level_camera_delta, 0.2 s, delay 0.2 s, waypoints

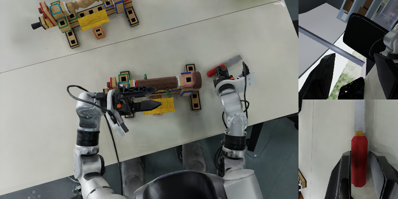R 238 815 238, 2 66 75, 36 70 -62, 20. L 13 588 101, 97 -22 7, 23 88 -42, 50. Camera 834, 0 99 17, 100 0 0

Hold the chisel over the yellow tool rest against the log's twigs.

R495498455501503501480 L499500500501500500501
